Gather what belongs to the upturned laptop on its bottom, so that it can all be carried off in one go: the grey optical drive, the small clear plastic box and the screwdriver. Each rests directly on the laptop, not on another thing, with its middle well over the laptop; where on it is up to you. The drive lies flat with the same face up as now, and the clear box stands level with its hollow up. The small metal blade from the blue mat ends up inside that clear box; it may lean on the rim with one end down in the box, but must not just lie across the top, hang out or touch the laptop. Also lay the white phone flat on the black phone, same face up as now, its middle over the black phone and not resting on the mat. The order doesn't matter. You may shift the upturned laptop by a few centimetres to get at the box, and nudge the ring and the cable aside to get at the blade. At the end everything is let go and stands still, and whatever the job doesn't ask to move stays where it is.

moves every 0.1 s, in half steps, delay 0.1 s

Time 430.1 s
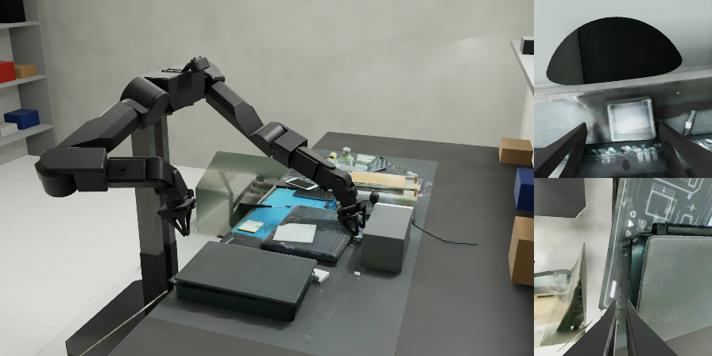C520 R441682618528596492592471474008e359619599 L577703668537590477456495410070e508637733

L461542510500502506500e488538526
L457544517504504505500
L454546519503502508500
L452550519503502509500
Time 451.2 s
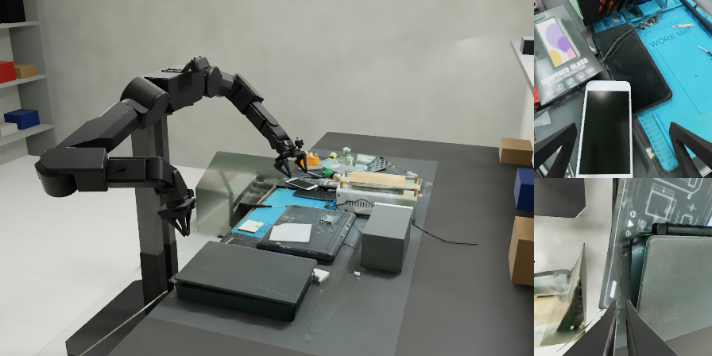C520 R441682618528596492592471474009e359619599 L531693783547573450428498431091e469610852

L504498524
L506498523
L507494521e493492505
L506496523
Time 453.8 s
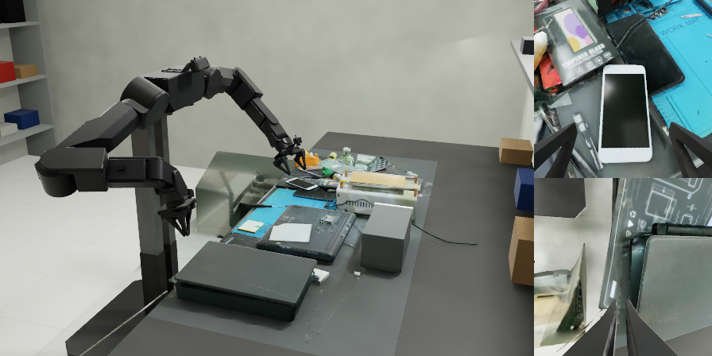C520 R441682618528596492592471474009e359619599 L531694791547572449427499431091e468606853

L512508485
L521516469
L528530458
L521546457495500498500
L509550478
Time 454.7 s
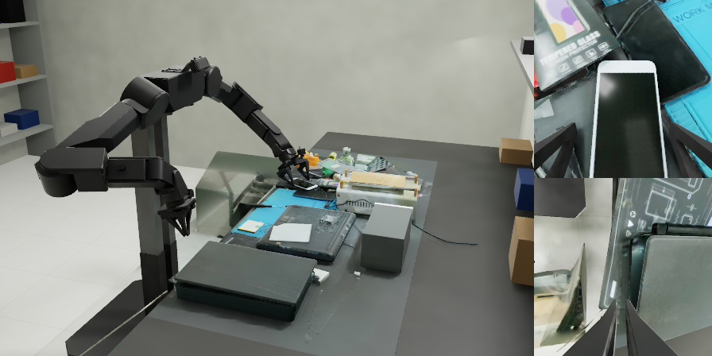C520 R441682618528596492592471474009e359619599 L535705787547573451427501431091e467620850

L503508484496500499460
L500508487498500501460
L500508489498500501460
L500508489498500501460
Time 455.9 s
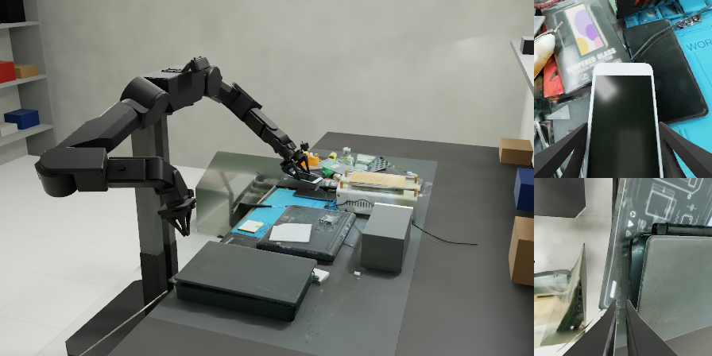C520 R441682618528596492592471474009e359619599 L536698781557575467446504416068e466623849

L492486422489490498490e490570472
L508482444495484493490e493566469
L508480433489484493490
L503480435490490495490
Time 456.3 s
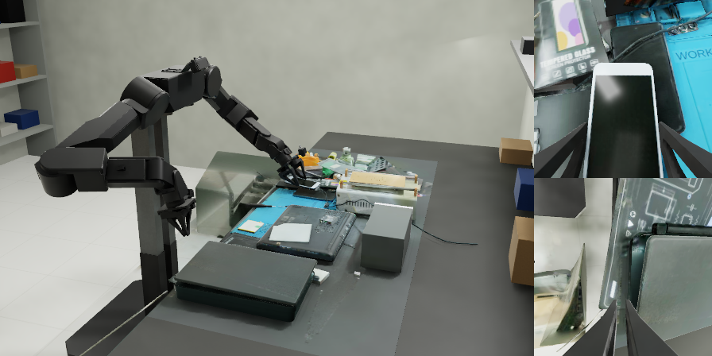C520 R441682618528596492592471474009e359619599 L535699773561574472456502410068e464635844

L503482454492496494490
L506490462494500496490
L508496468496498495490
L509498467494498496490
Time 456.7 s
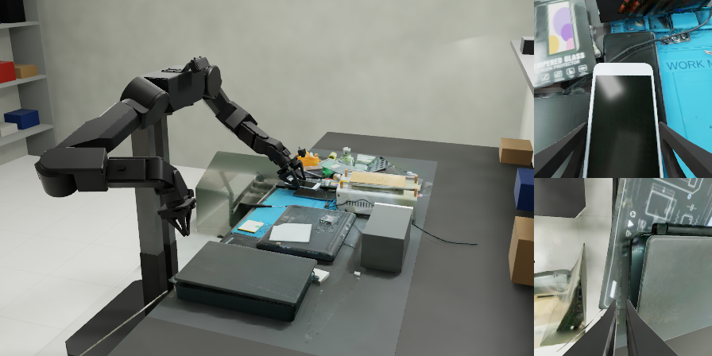C520 R441682618528596492592471474009e359619599 L535699769563574474459502409068e464640841

L508502469495498498490
L510504475
L512500474494498496490
L509496478
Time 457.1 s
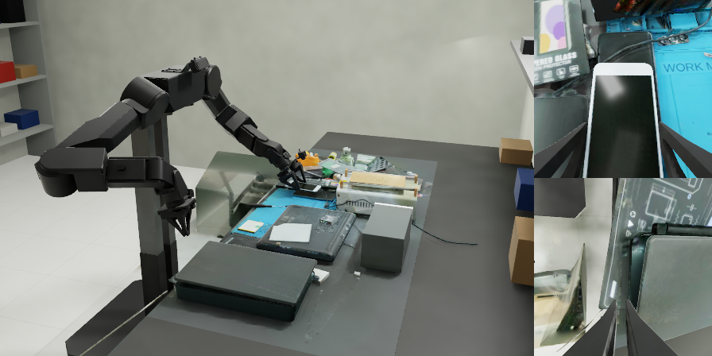C520 R441682618528596492592471474009e359619599 L535701767563573474461501408068e464643839

L508492480
L509490482
L509490482
L505492485
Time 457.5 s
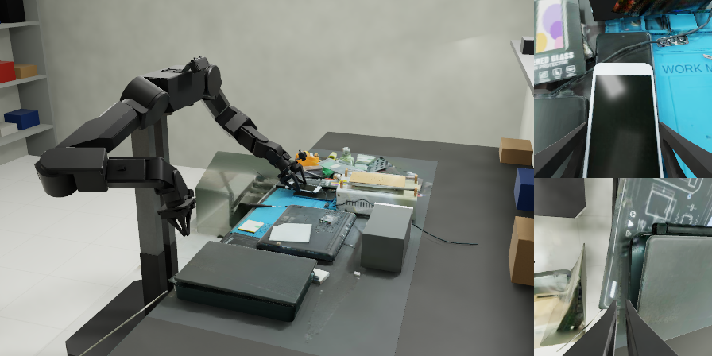C520 R441682618528596492592471474009e359619599 L535701765564572473461500408068e464644839

L504494492
L501498496
L501498496
L501498496
L501498496
L501498496
L501498496
hold
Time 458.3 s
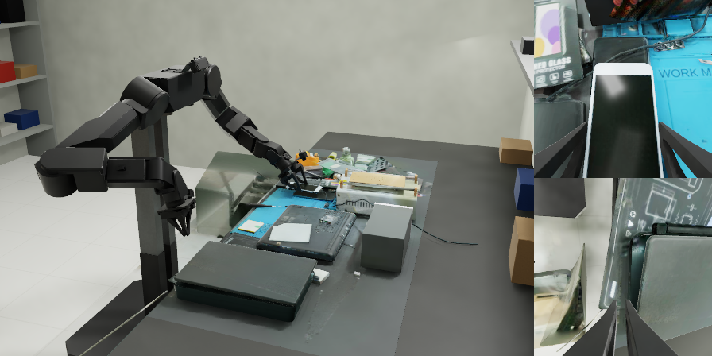C520 R441682618528596492592471474009e359619599 L536700765564572473461500408068e464645838

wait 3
L496514501
L495528504
L491536505
L490538508
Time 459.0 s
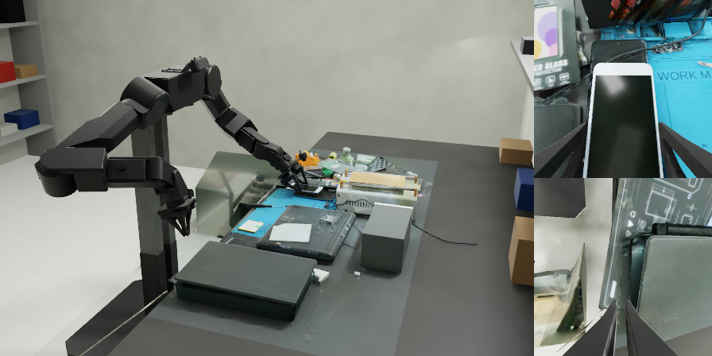C520 R441682618528596492592471474009e359619599 L536703764565571472461500408068e464646837

L489526506503500503515
L489516506503500503515
L489510504501500504514
L491510505
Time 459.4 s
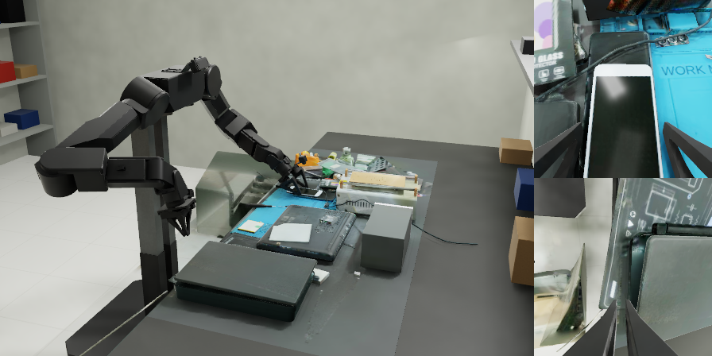C520 R441682618528596492592471474009e359619599 L536704764565571473461501408081e464647837

L491510505
L489510506
L489510506
L482486509
L476460511
L448442491499496504495
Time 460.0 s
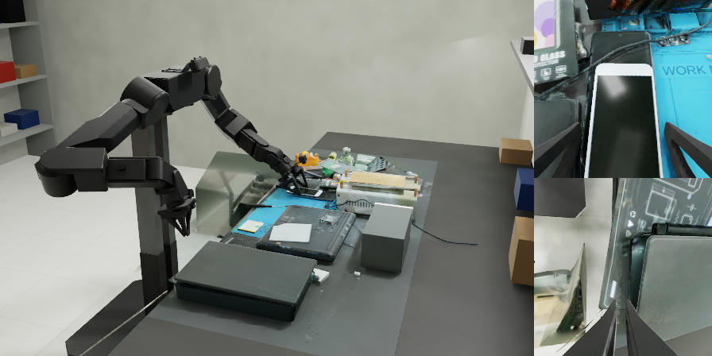C520 R441682618528596492592471474009e359619599 L535702764565571473461500408081e463647837

L428438483502490506495
L416460454498494507488
L413484440496494508492
L414504437495492510500e477564453
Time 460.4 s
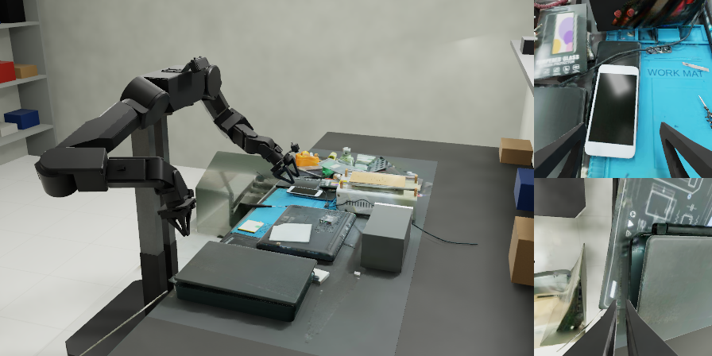C520 R441682618528596492592471474009e359619599 L524692761567572483472504404067e462649836

L442504455494498508500e481540471
L449504463496496508492
L438508469501490508492
L422508443495490510495
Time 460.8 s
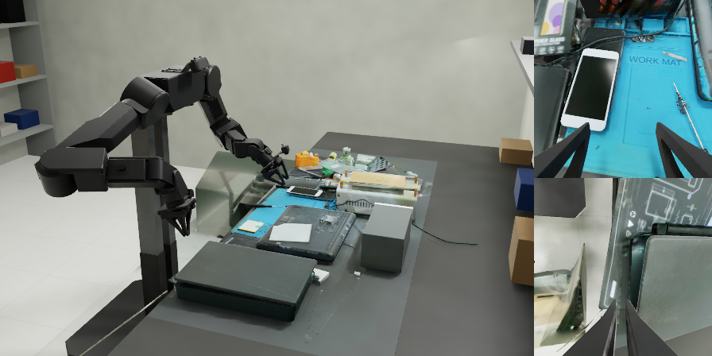C520 R441682618528596492592471474009e359619599 L515692754567574487478503402059e460659827

L425506438497490510492
L431506442497490510492
L434510447498490507500
L436518453499490509493e425554431
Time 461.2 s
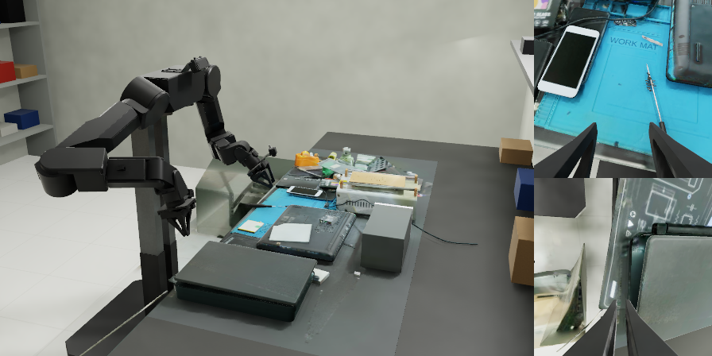C520 R441682618528596492592471474009e359619599 L503689742567573492487501401051e454670814

L439528464501492510493e409546441
L442530480502488512500
L455524488503490509500
L466518489503494508500
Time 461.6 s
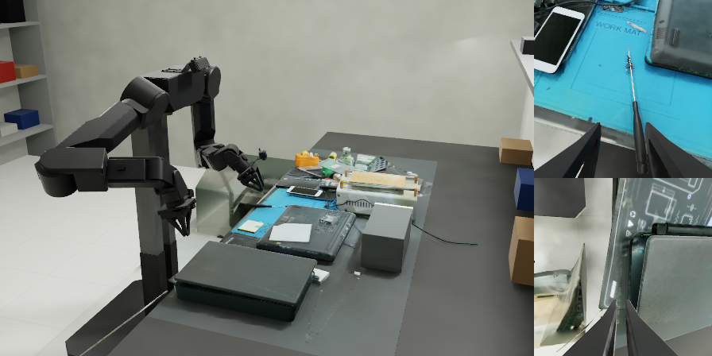C520 R441682618528596492592471474009e359619599 L494690735566575495493499400043e442677803

L473520497503498508500e429508480
L475518502503496508500e421506481
L470520504501492510500
L474512499502496506500
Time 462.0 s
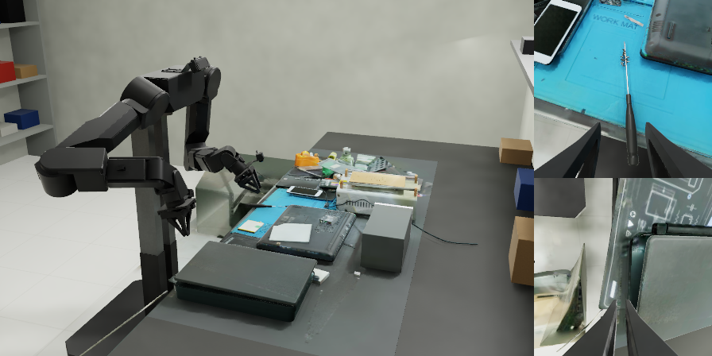C520 R441682618528596492592471474009e359619599 L491691733565576496495500400043e432679797

L478514499502496506500e445502481
L473518497503496508500e434500477
L468520499501494510500
L478516504504498505500
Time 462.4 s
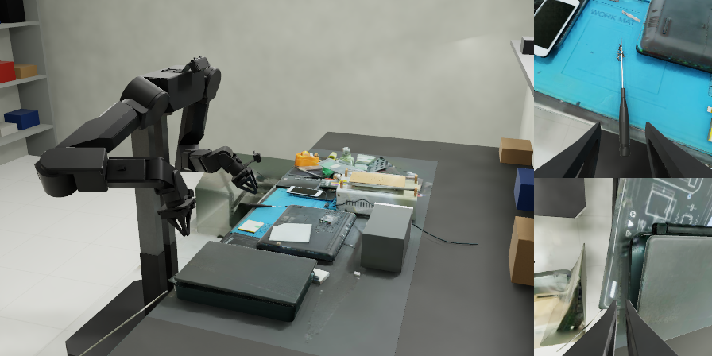C520 R441682618528596492592471474009e359619599 L489692731565576497497499400043e425680792

L486514507e468496499
L486516507502500506500e468496499
L484516508501498508500
L486512509502498506500
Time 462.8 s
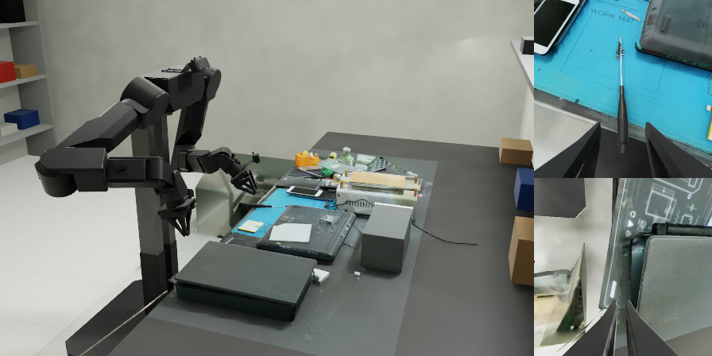C520 R441682618528596492592471474009e359619599 L489692731565576498497500400043e422680791

L488510508
L486512509
L486512509
L486514509502500506500
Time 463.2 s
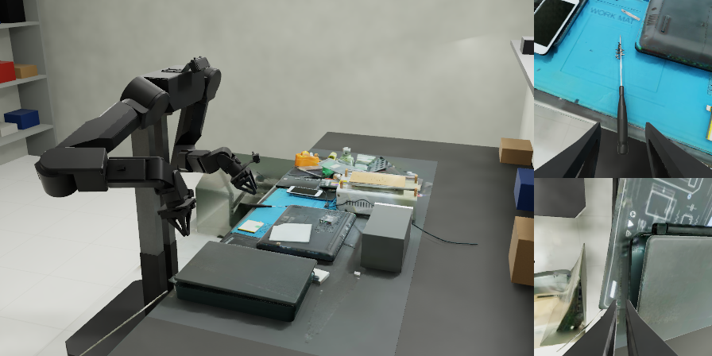C520 R441682618528596492592471474009e359619599 L489692731565576498497500400043e422680791

L486512509
L486512509
L486512509
L486512509502500506500
L486512509502500506500
L492510507
L494508508
L494508506
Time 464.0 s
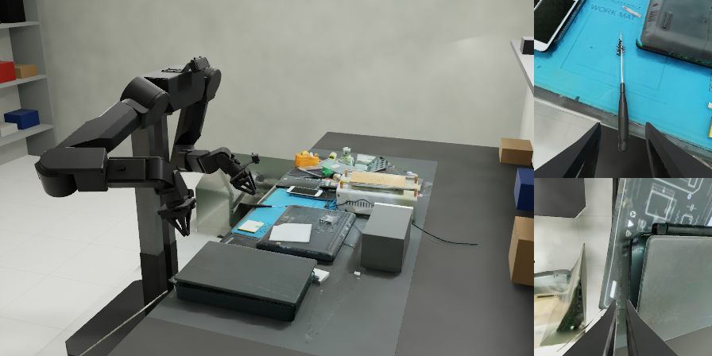C520 R441682618528596492592471474009e359619599 L488692731564577498497500400043e421680791

L494508506
L494508506
L494508506
L494508506
L494506506
L495504504
hold
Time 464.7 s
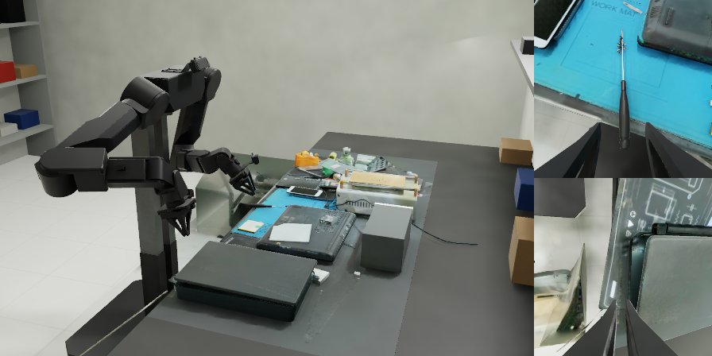C520 R441682618528596492592471474009e359619599 L487693731563577498497500400043e421680791

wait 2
L515516499500498500494
L529530498500496500494
L534546499
L537550497e520504495
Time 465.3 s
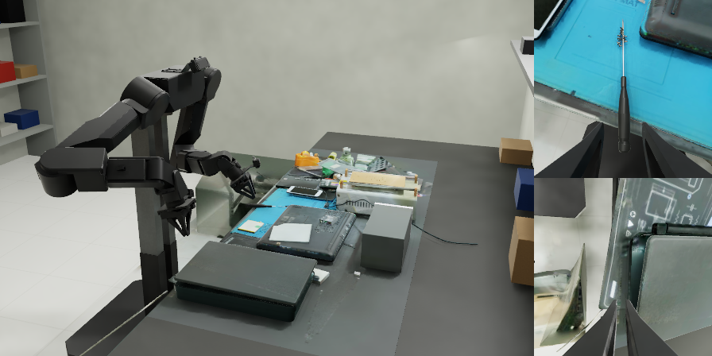C520 R441682618528596492592471474009e359619599 L489699730562579498499498400037e421680791

L525546504505500496500e511502500
L513538508506498498500
L506528500
L509524501
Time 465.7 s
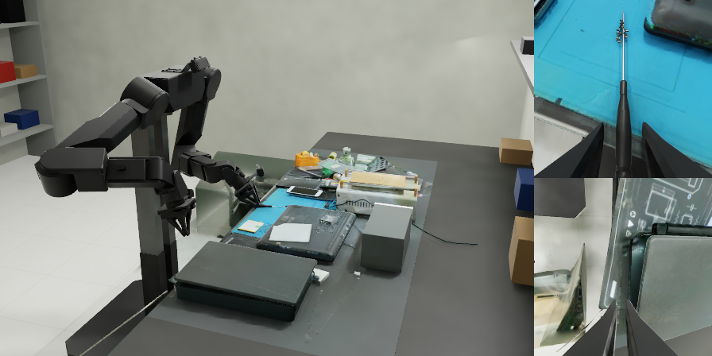C520 R441682618528596492592471474009e359619599 L491706731563578500500500400037e422680791

L509514501502500499463
L507508502503500501463
L510504503504500499477e511502500
L510504503504500499486
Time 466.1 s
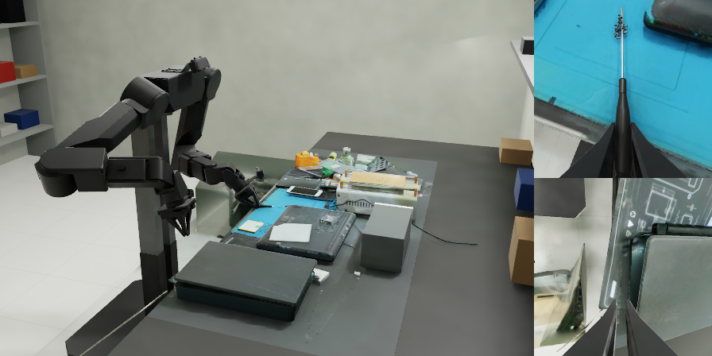C520 R441682618528596492592471474009e359619599 L492707730563578499500499400015e423680791

L508506504504500499486
L508504504504500499486
L505484502
L501464504
L499436496
L497414492
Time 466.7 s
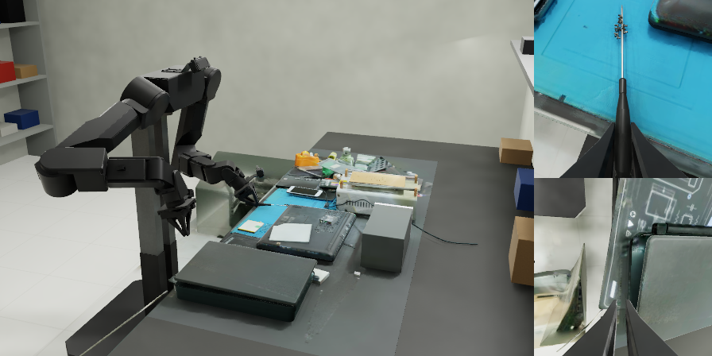C520 R441682618528596492592471474009e359619599 L491703733562578503500504400015e422680790

L497424491492500496490
L495440487491500499490e466502465
L498466494e469500473
L497484499496494499490
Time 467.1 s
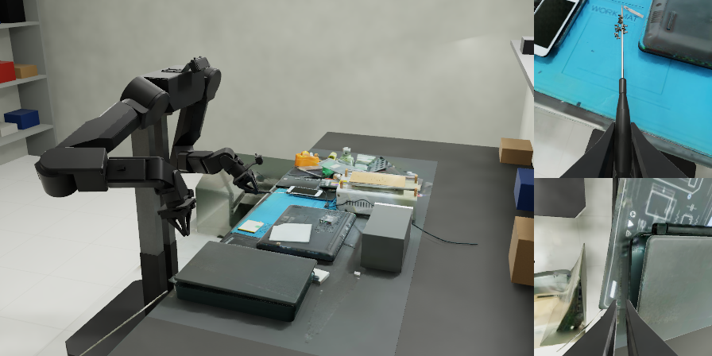C520 R441682618528596492592471474009e359619599 L490692731563578500499501400015e420680788

L502492499
L502494499
L501496496
L501496496
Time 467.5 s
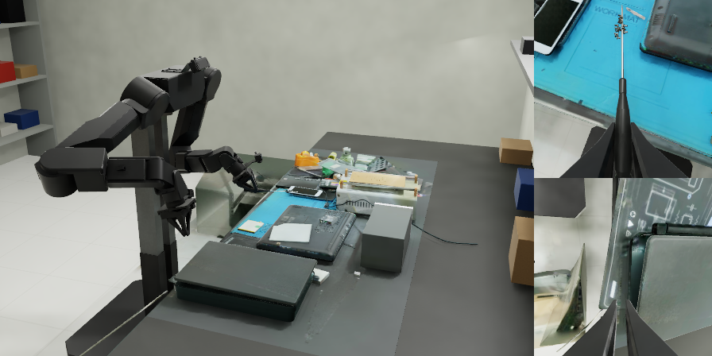C520 R441682618528596492592471474009e359619599 L490692731563578501499502400015e418680786

L501496496
L501496496
L501496497
L501496497
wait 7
L524496485498506501490
L547494471498510501490
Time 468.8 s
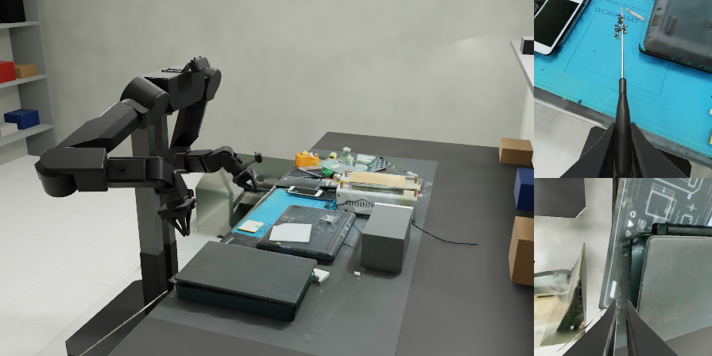C520 R441682618528596492592471474009e359619599 L490692730562579500498501400015e420681785

L573488461499512496490
L577492460501514496490e565514466
L571496462504514499490e556510467
L545500478
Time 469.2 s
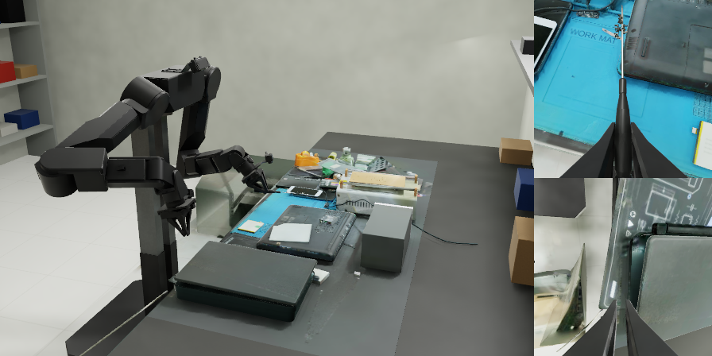C520 R441682618528596492592471474009e359619599 L502690723562578493488501401015e430683781

L552498473499508498490
L558504467500512500490
L576500462503514497490
L558498477501508497490e549500483
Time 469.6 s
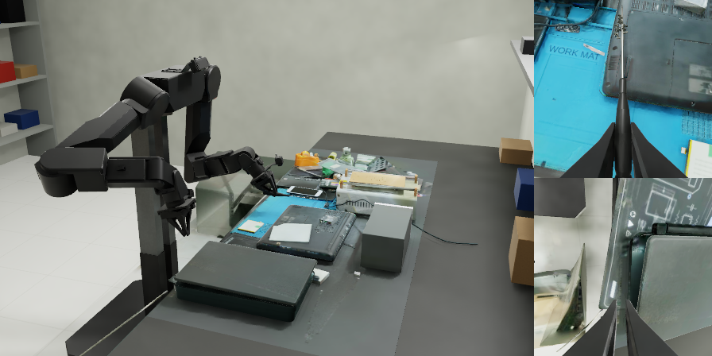C520 R441682618528596492592471474009e359619599 L512689715561578486480498402015e439684777

L553506481504508499490e544498486
L557514475503510501490
L573508461503514497490
L558500479503508497490
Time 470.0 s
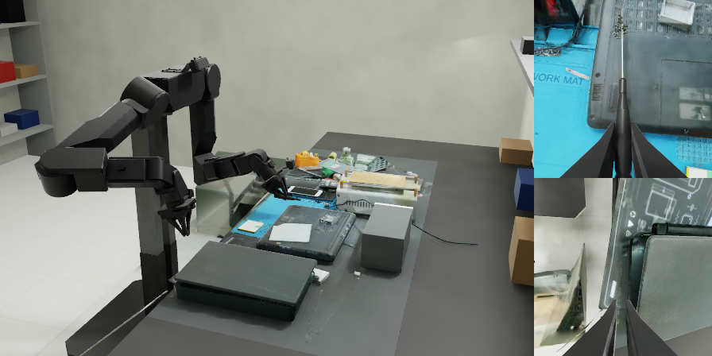C520 R441682618528596492592471474009e359619599 L522690708560578482472499404015e448683773

L553512481504506499490
L558520473502510499490
L567516472504510499490
L547524490
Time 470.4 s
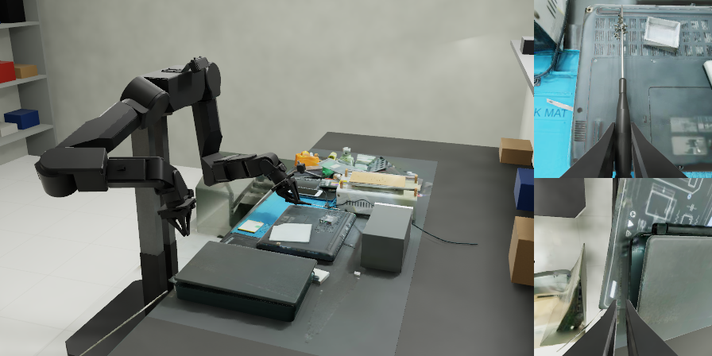C520 R441682618528596492592471474009e359619599 L531692702559577477466499406015e456682771

L522546503
L506552511
L500546513504500505490e505498520
L498532511504500505514e505498520
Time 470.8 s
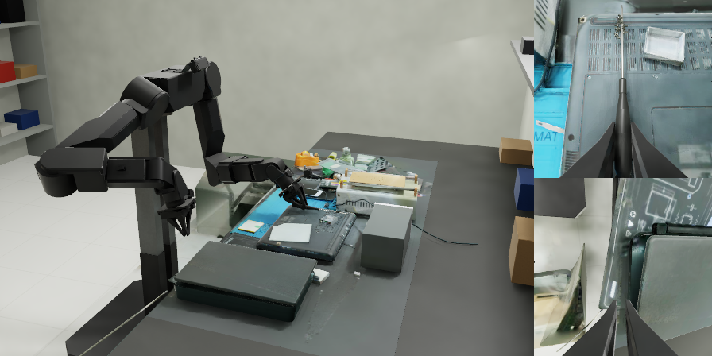C520 R441682618528596492592471474009e359619599 L534697701560577476466498406015e459681770

L502520516507502502514
L502510512504500501512
L504510511
L503508509
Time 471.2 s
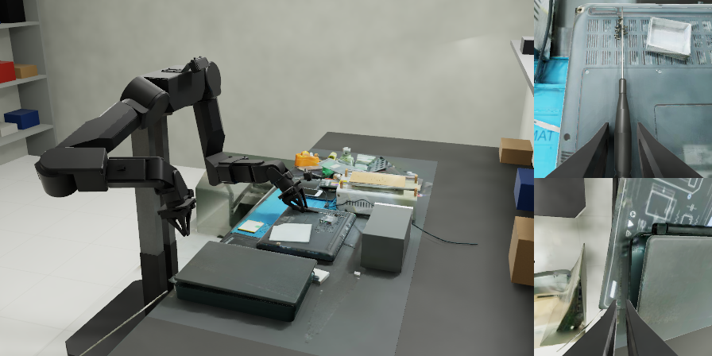C520 R441682618528596492592471474009e359619599 L534698701559577477466498406027e459681771

L501510510
L503508509
L501484515
L502458516
L507442521510512499500
L514438522518522496500
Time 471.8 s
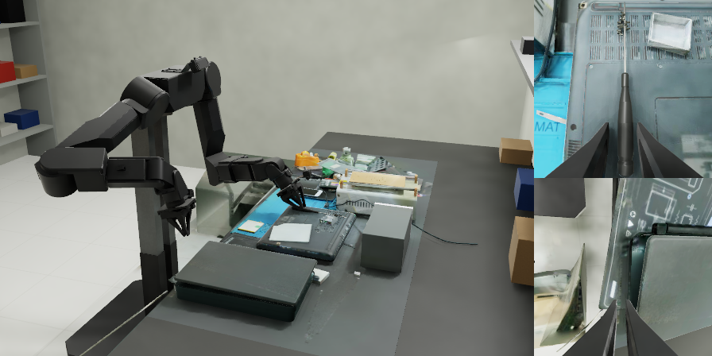C520 R441682618528596492592471474009e359619599 L531695703555581478463501407027e462680773

L525454527521526495500
L521478522523530498500
L517496524526530501500
L519498525526528501500
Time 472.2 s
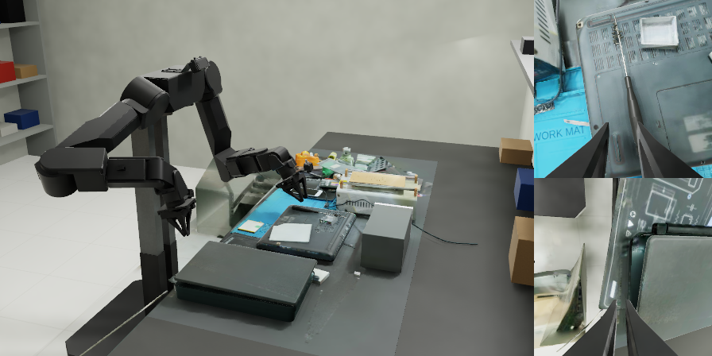C520 R441682618528596492592471474009e359619599 L533690706550584480444513418027e471676779

L521498524524530502500
L519498525524530502500
L523502530527528503500
L520504527525530504500
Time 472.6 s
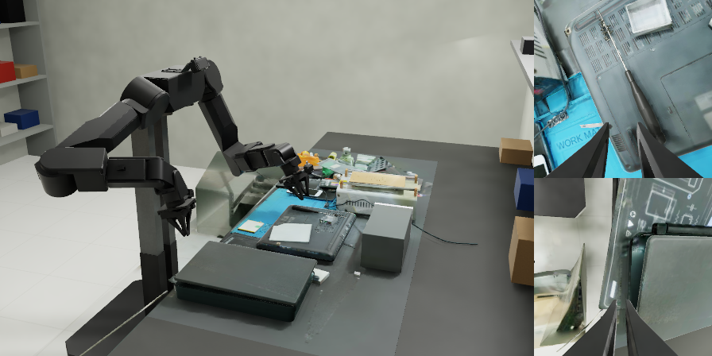C520 R441682618528596492592471474009e359619599 L534689708542589481426522436027e481671785

L523502528522530503500
L522504532523528505500e563444541
L524504532523528505500e567438540
L529500534526532501500
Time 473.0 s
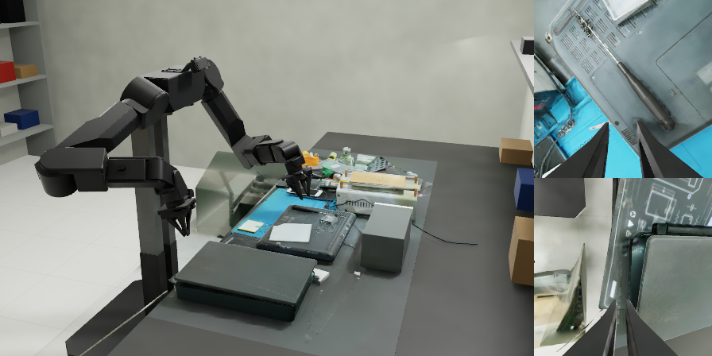C520 R441682618528596492592471474009e359619599 L535689711534593484413525458027e490663791

L524502532523530505500
L520506531522530507500
L523506534520528508500e559426530
L528504537519528506500e564416530
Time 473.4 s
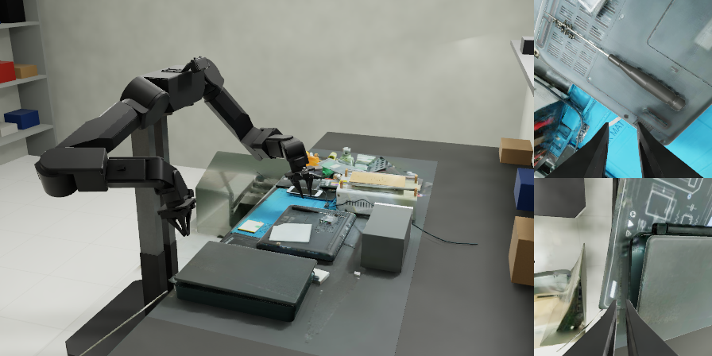C520 R441682618528596492592471474009e359619599 L535690712524596486404521484027e499654794

L535502545522530503500
L525504536517528507500
L522508532515530507500e544430510
L523506536516530509500e548420509
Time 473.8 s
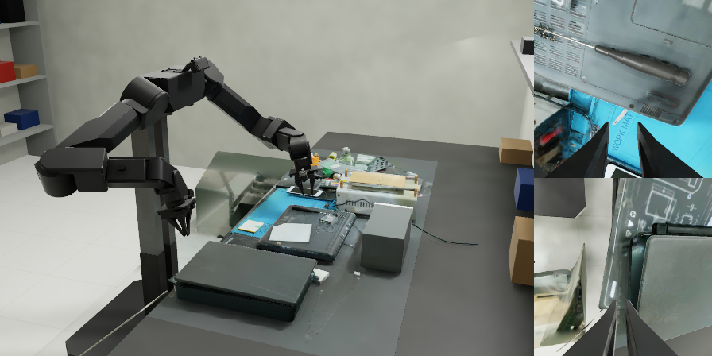C520 R441682618528596492592471474009e359619599 L536691715515598489402517512027e508642796

L536500547520528503500
L530502538515526507500
L520508533512528511500e531438493
L527504533512528511500e535432490
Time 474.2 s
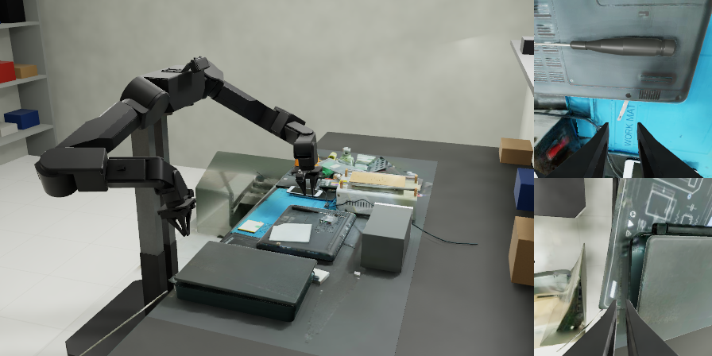C520 R441682618528596492592471474009e359619599 L537692718507600493408509537027e515631795

L534496541513530508500
L531500540510526509500
L523520530509518507496
L523528522508510504500
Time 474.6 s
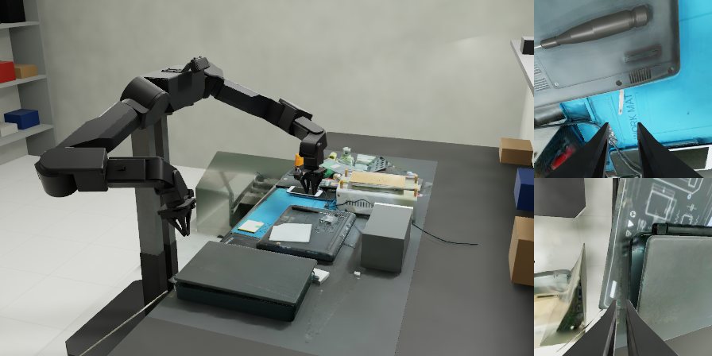C520 R441682618528596492592471474009e359619599 L541693725501600499418501558026e519624792

L512528509504508505500
L506520504
L505516507
L503518508e503494497
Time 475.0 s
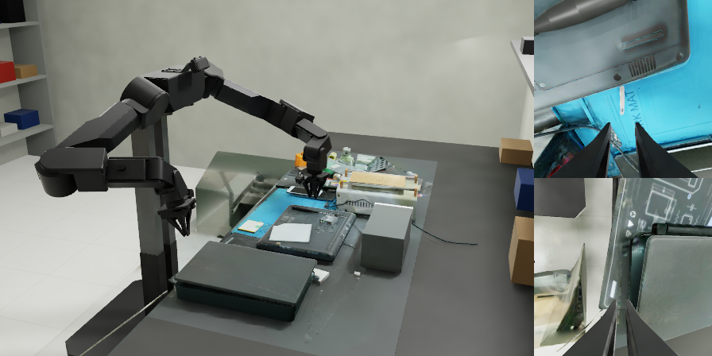C520 R441682618528596492592471474009e359619599 L543696725500600501421499561023e519625789

L499522504e502496495
L502522512
L506516506
L506516504
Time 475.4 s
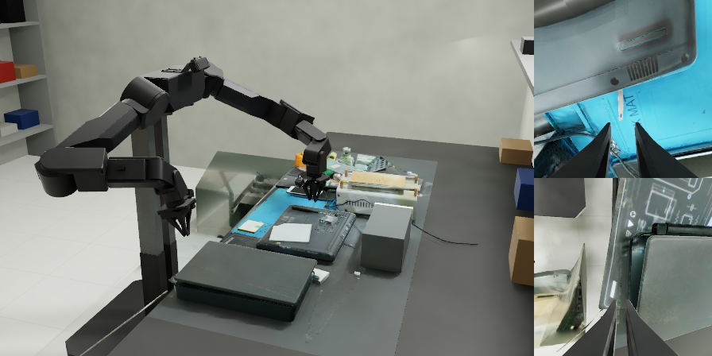C520 R441682618528596492592471474009e359619599 L543699725499600500421499561023e520625789

L501512504
L498510505
L498508507
L498508505
